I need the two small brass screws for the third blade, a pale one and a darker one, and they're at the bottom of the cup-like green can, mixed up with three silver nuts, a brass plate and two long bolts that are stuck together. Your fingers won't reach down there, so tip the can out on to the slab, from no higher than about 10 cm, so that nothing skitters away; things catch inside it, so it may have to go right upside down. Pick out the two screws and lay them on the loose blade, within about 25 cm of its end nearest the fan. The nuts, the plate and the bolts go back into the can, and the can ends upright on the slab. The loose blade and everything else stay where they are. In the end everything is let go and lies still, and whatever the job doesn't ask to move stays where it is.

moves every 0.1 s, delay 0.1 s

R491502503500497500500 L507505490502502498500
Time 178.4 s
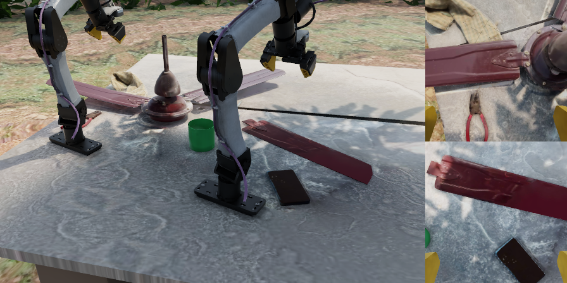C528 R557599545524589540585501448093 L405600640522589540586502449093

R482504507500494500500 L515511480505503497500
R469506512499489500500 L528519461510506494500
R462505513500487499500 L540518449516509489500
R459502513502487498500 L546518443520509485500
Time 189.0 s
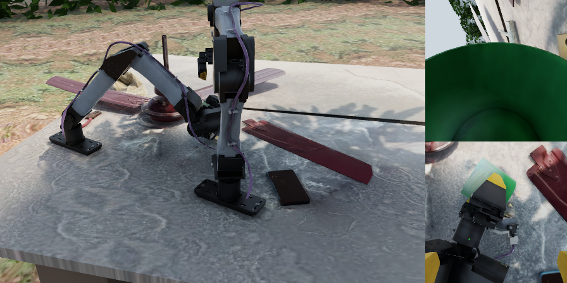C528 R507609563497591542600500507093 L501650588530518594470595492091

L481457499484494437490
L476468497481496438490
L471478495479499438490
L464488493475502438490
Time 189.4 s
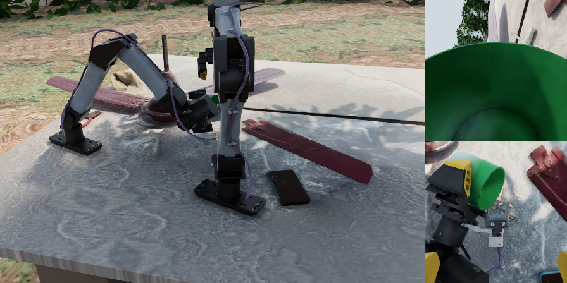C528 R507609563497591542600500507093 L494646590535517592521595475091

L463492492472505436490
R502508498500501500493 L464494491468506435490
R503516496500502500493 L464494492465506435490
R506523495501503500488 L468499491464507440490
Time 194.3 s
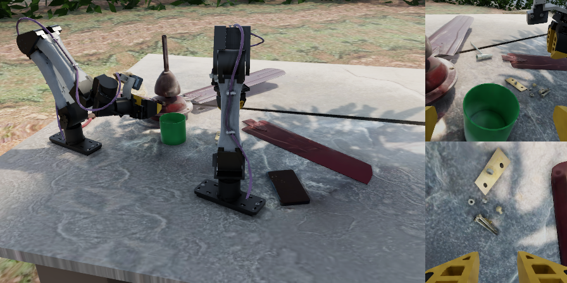C528 R514647576497600509585498553025 L450632577583517554556485419092

R501553507492473497500 L480457514510543528500
R499540505498483499500 L481460512510548526500
R497535500498489500500 L482458502507554524500
R497525497497493500500 L485458492503555518500
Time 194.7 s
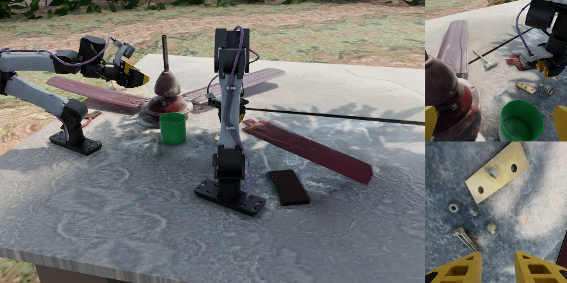C528 R516663579500600502570499572022 L441616592586533538541500409092

R496517496497495500500 L487448489500552510500
R496511493496496500500 L492450483498546503500
R495509491495496501500 L497457476498540497500
R495508490494497501500 L501467470498534494500
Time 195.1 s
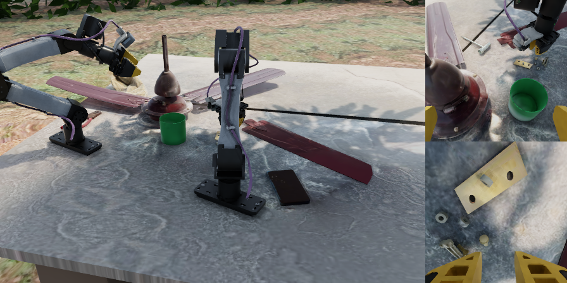C528 R516665581501600504569496573022 L437610597586546521523502403092

R495508489494497501500 L505479466499528493500
R495508489494497501500 L506484474499520494500
R497506489495498501500 L506483483500513494500
R498503492496499501500 L506482489501510494500
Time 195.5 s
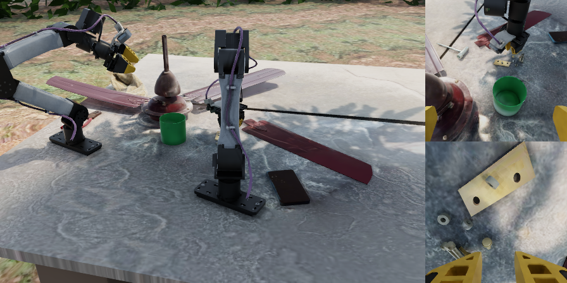C528 R515667580500600502567498574022 L437608592589546504504500400092

R499501494497500500500 L506482492501508494500
R500500496 L505484494501507495500
R500499497 L504489495500505496500
L503493497500503498500
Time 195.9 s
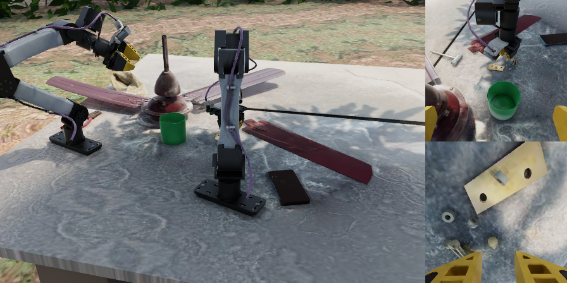C528 R515667578500600500566500575022 L438605589590543498498500400092

L502496500
L501497501
hold
hold
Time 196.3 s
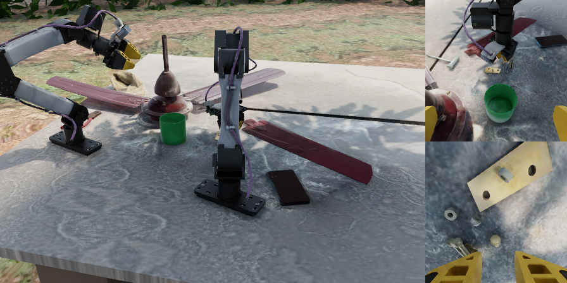C528 R515667578500600499566501575022 L438604589591542496495500400092

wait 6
R498504500
R496508499
R496511499
R497513500
R499511502
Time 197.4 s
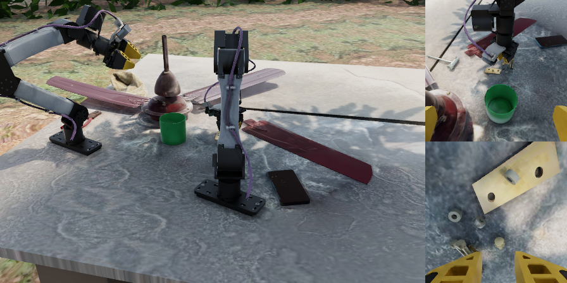C528 R514668577500600498566501575022 L438603589591542496495500400092

R500509503
R500507502
R499507501
R500505501
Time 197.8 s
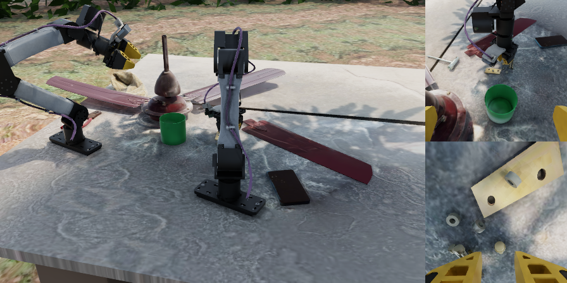C528 R514670577500600498566501575022 L438603589591542496495500400092

R500503502
R500501502
hold
hold
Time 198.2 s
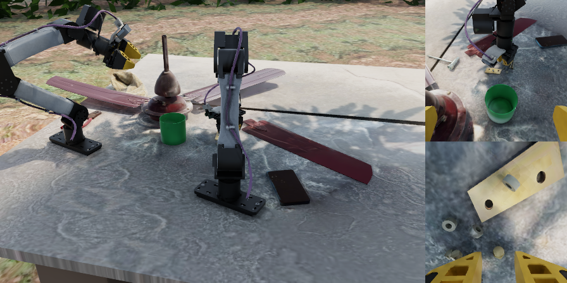C528 R514671578500600499566500575022 L438603589591542496496500400092

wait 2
R500503499
R500506499
R500508499
R500509500
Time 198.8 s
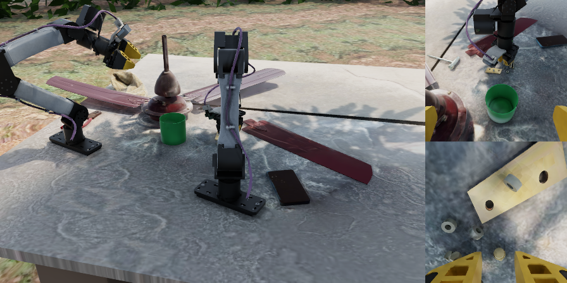C528 R514672577500600499566500575022 L438603589591542496496500400092

R500507501
R500505502
R500503502
R500501502
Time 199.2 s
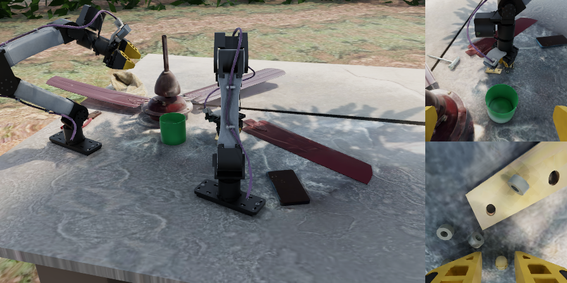C528 R514674577500600499566501575022 L438603589591542496496500400092

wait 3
R500502501
R500504501
R500503500
R500503500
R500503500
R500502500
R500503500
R500503500
R500503500
R500503500
R500502500
R500503500
R500503500
R500503500
R500503500
R500501500
R500500499
R500500500500500501477
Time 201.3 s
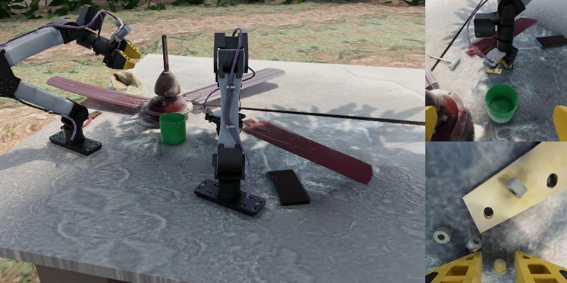C528 R514674577501600499566500575022 L438603589591542496496500400092

R500500500500500501477
R500500499499500501491
R500500499499500501491
R500500499499500501491
R500487499
R500474499
R512459503499504501491
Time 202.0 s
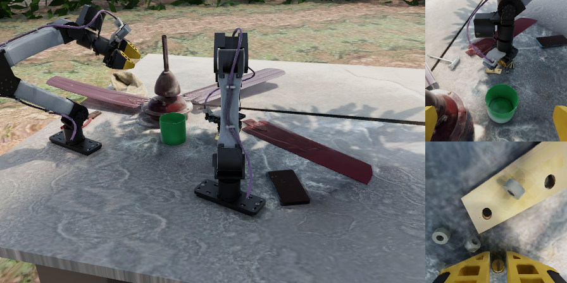C528 R514674577501600499566500575009 L438603589591542496496500400092

R524446509501508501491
R548451515501516500491
R569462516500523501491
R580481515498527501491
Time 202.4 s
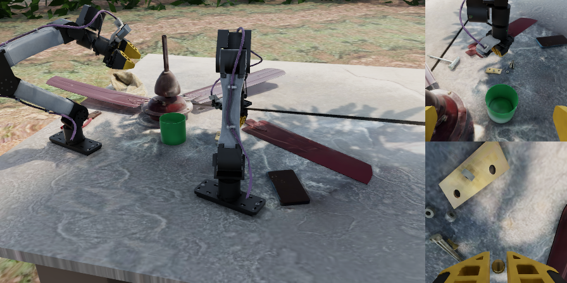C528 R522662584501600502573498568009 L438603589591542496496500400092

R580499513495529502491
R567514510495525503491
R556520510496522502491
R533522504498514502491
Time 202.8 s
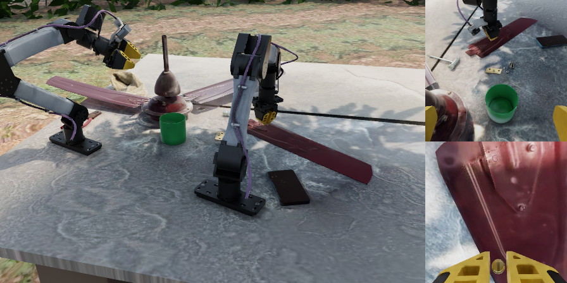C528 R551665592501600500591499542009 L438603589591542496496500400092

R515523501499508501491
R504516500500504501491
R503513502
R503508502
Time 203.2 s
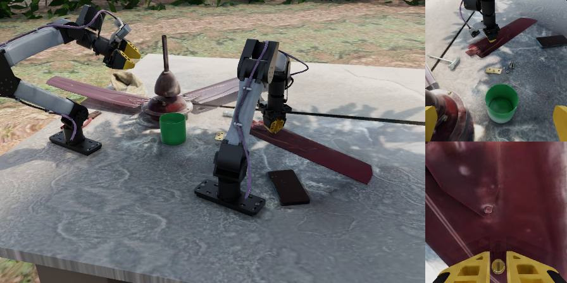C528 R555672591500600498593501537009 L438603589591542496496500400092

R502504502
R502501502
R502500502
R502500501
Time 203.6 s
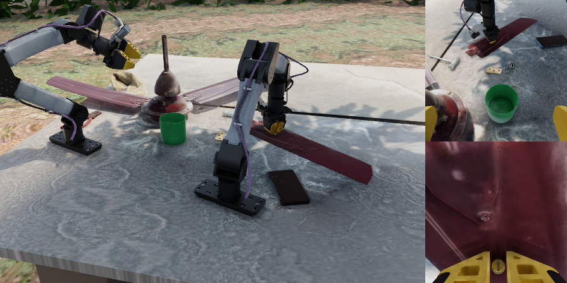C528 R555673591500600498593501536009 L438603589591542496496500400092

hold
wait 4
R500500500501500500518
R500500500501500500518
R500500500500500500515
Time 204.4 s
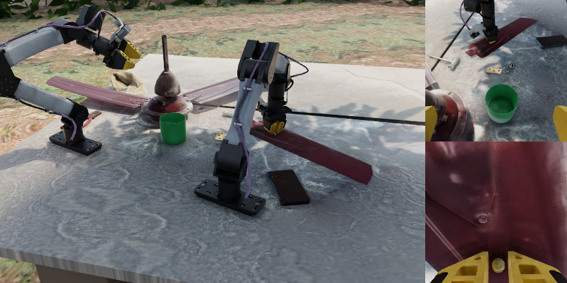C528 R555674592500600499593501536025 L438603589591542496496500400093

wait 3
R500486500
R500473500
R493455500500501500500
R485441499500503500500
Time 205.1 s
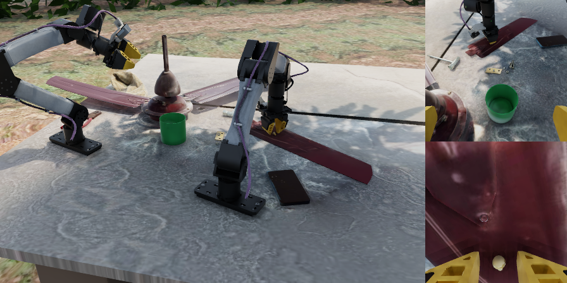C528 R555671592500600499594501535026 L438603589591542496496500400093

R457447496500507500500
R431455492500511500500
R409462492500513500500
R404469492500516500500
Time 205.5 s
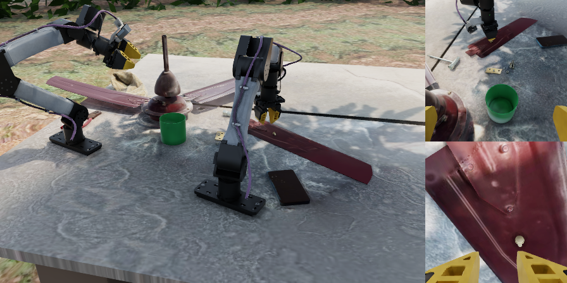C528 R544662592500600499596501529026 L438603589591542496496500400093

R411480492501519500500
R419487490501520500500
R437501492502518499500
R452510498504514499500
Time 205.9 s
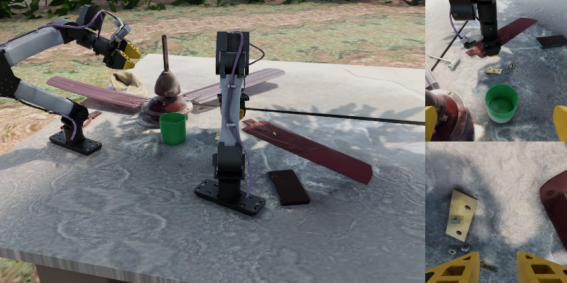C528 R514661589500600495598501518026 L438603589591542496496500400093

R475514502505511499500
R489514506506507500500
R497506509506505500500
R498500507505502500500
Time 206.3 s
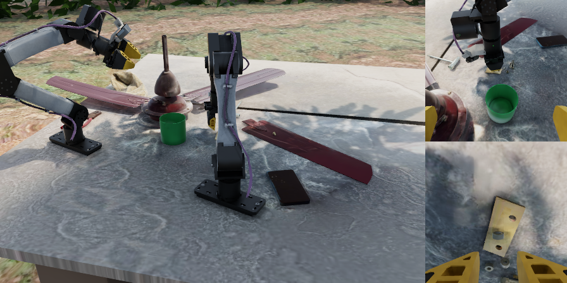C528 R505667588500600495600501509026 L438603589591542496496500400093

R499497506504501499500
R499497503503500499500
R499497502
R500496501
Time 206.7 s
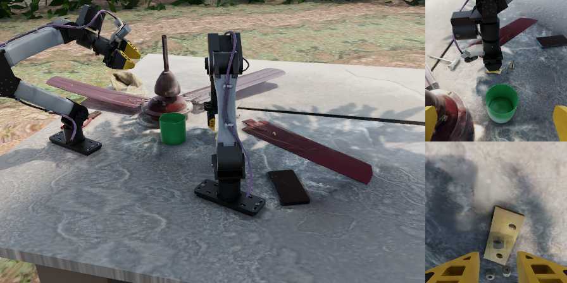C528 R505668589499600497600501507026 L438603589591542496496500400093

R500496501
R501496501
R501496500
R501495501
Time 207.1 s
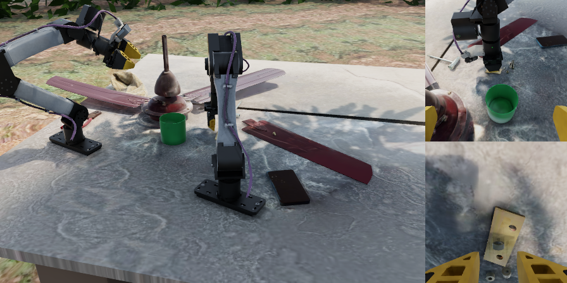C528 R505668589499600498600501507026 L438603589591542496496500400093

R501495501
R501494501
R500494501
R500495501
R500497501
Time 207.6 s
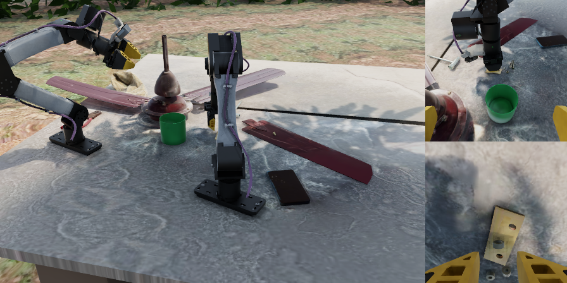C528 R505668589499600498600501507026 L438603589591542496496500400093

hold
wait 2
R500505498
R500509496
R500513497
